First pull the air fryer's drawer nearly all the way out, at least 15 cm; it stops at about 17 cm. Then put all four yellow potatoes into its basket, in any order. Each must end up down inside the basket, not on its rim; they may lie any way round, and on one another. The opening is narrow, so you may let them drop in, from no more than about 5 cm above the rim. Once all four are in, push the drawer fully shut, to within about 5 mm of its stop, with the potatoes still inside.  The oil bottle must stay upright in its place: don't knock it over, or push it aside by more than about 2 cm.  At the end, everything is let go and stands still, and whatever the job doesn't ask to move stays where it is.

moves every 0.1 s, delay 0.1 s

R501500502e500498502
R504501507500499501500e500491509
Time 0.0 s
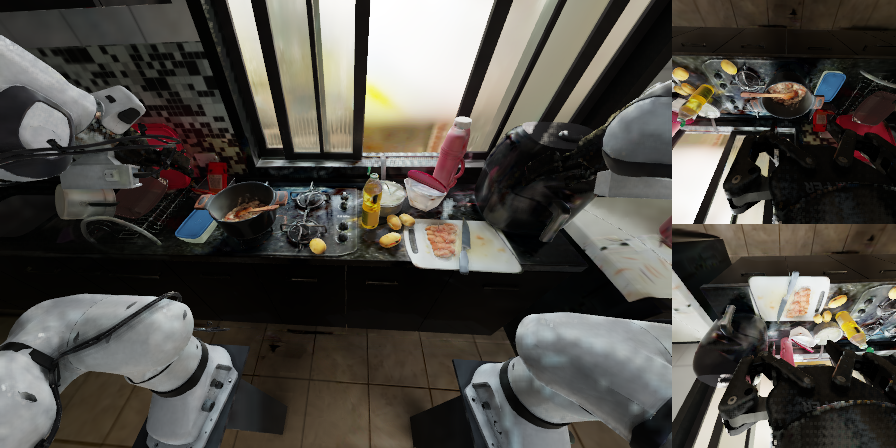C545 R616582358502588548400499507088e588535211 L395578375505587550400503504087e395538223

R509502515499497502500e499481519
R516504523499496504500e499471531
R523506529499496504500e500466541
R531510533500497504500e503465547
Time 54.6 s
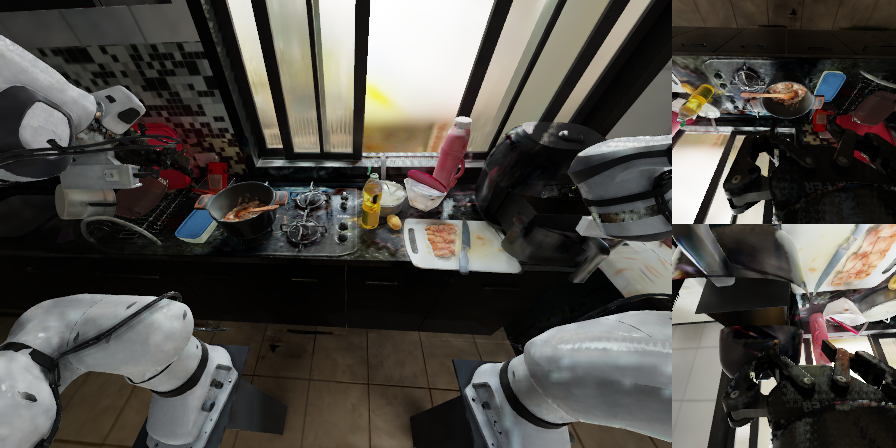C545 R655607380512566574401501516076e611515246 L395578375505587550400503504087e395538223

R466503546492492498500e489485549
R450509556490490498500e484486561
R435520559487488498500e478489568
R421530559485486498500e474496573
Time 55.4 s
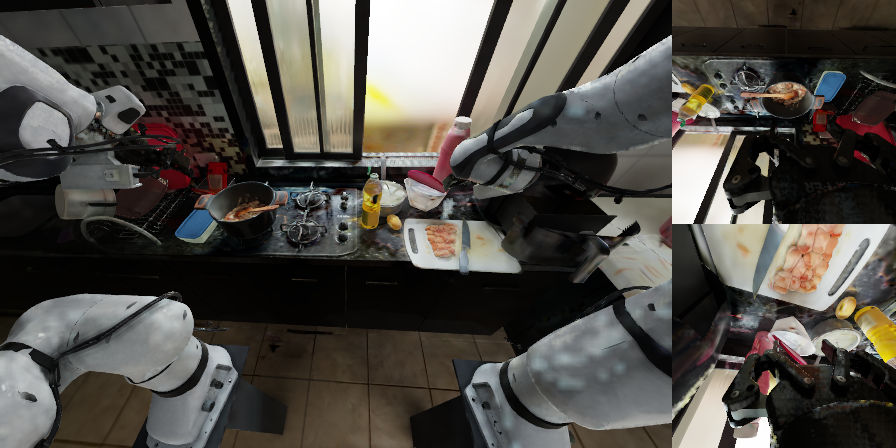C545 R593634419493590542403504477076e593515295 L395578375505587550400503504087e395538223

R412560503485490498500e466524548
R428553496487493498500e473523538
R449540493490495498500e481519527
R470522494494497499500e489511514
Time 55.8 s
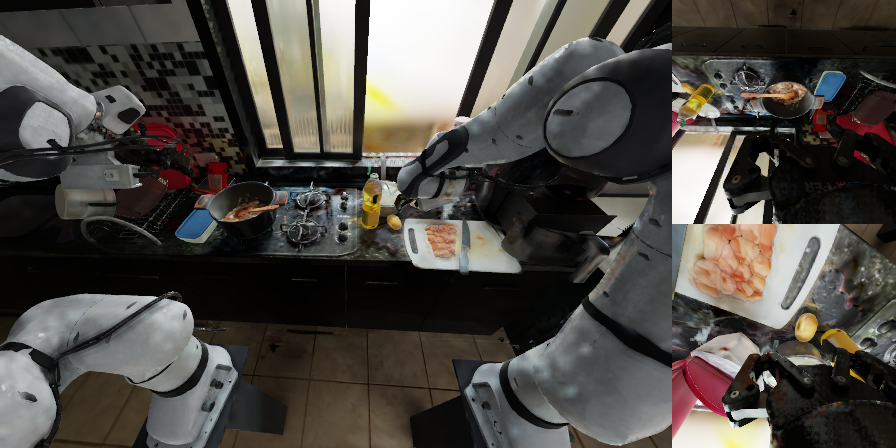C545 R561658418492597523406500465076e582523312 L395578375505587550400503504087e395538223

R490506499e496503504
hold
R502499500
hold
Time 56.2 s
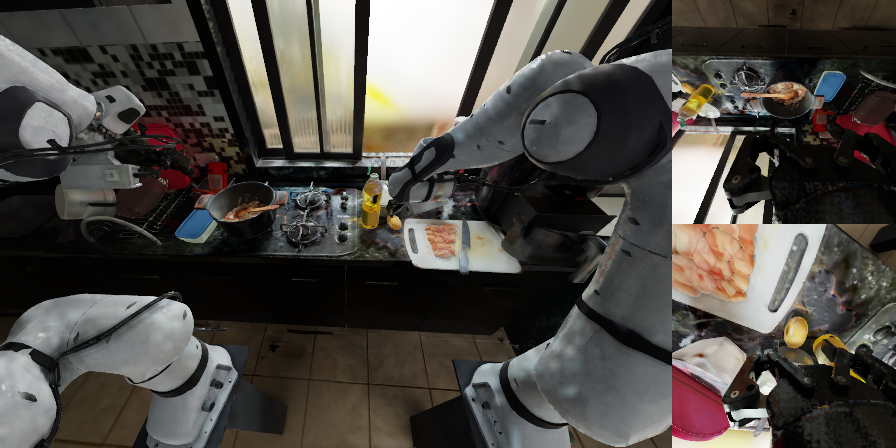C545 R559659417492597521407500464076e580525315 L395578375505587550400503504087e395538223

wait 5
R498514503
R497526506500499500500
R496532510
R498518509
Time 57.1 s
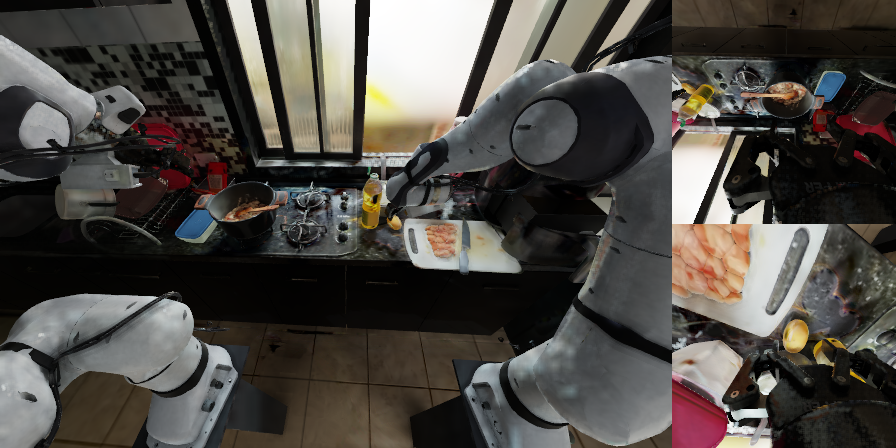C545 R558668419492598520407500463076e578528319 L395578375505587550400503504087e395538223

R498510506500499500500
R498511504
R499517504
R499514506
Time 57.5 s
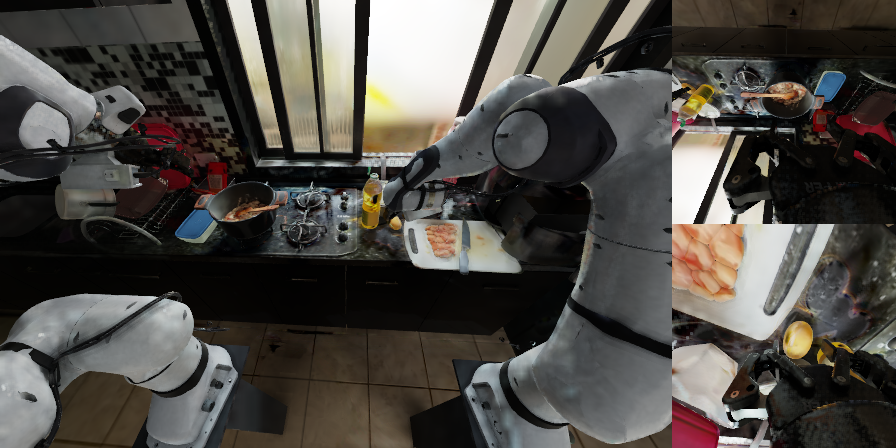C545 R557673420492598520407500462076e577532323 L395578375505587550400503504087e395538223

R498509504
R498507504500499500500
R499509504
R500509504
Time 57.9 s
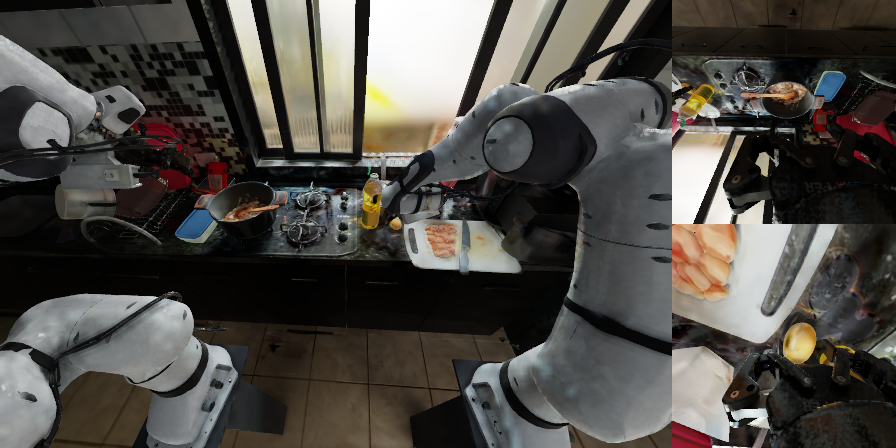C545 R557676421492598520408500462076e577535326 L395578375505587550400503504087e395538223

R499508504
R498505503
R499503502500500500460
R500502502500500500460
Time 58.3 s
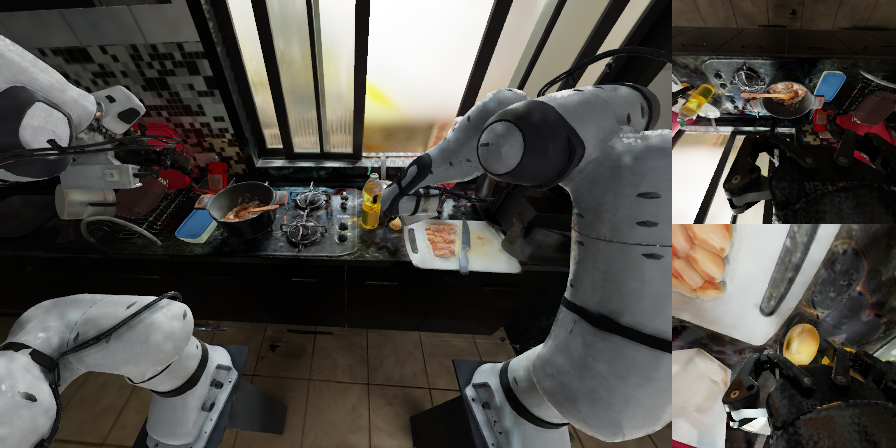C545 R556678421492598520408500461073e576536327 L395578375505587550400503504087e395538223

R500501501500500500460
R500501501500500500460
R500501501500500500460
R500501501500500500460
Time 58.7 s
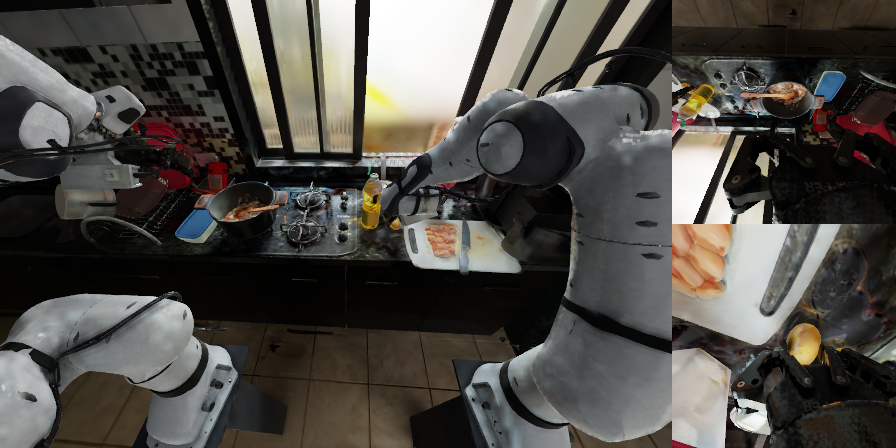C545 R556678422492598520408500462050e576536327 L395578375505587550400503504087e395538223

R500501501500500500460
R500501501500500500460
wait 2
R506479495
R512457491
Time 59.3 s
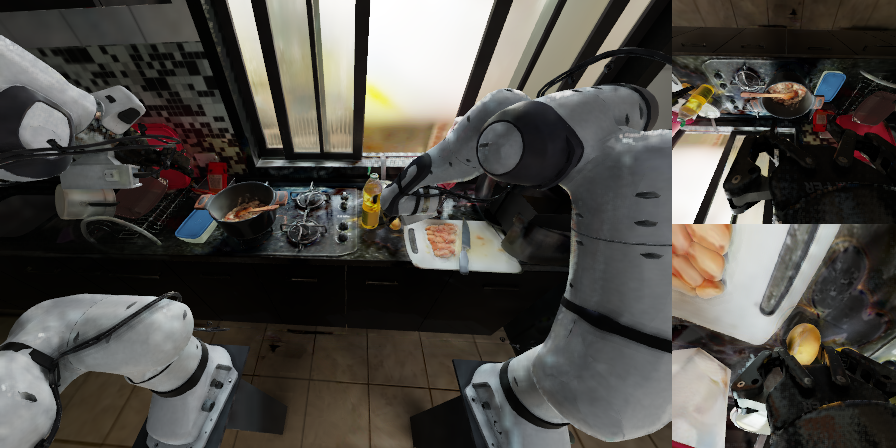C545 R557677422492598520408500462050e578534324 L395578375505587550400503504087e395538223

R526444486502504501490
R534450484503507501490
R542467485505510500490
R543469488506511500490
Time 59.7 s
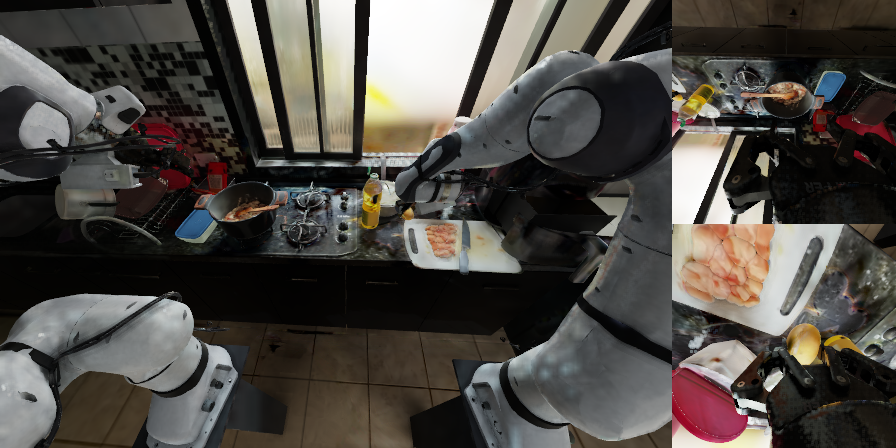C545 R570657417493597525404500470050e584523312 L395578375505587550400503504087e395538223

R545467487506512501490
R545467486505512501490
R545467487505511501490
R544468487506511501490
